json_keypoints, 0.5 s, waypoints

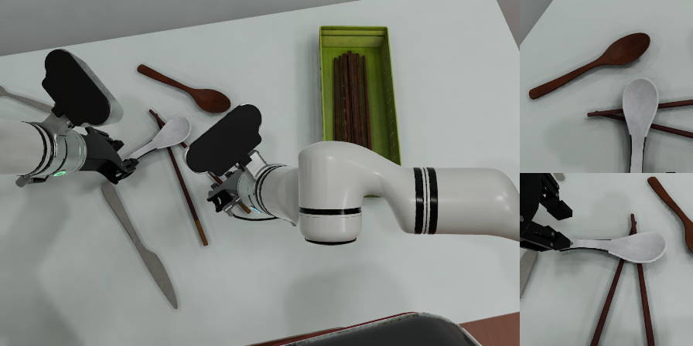R 401 14 44, 44 25 -86, 48 -87 0, 20. L 471 152 67, 30 -32 -90, -88 -45 -14, 29. Camera 110 33 781, 37 -9 -92, -24 -97 0
{"right": {"points": [347.7, -15.5, 146.8, 391.3, 32.0, 43.5, 410.9, -3.4, 43.5]}, "left": {"points": [434.5, 190.2, 175.2, 449.4, 141.1, 64.0, 492.6, 163.0, 70.9]}}

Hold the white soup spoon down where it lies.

{"right": {"points": [347.7, -15.2, 147.5, 391.1, 32.0, 44.0, 410.9, -3.9, 44.0]}, "left": {"points": [443.5, 181.7, 153.7, 461.7, 128.0, 45.3, 503.1, 152.1, 51.0]}}
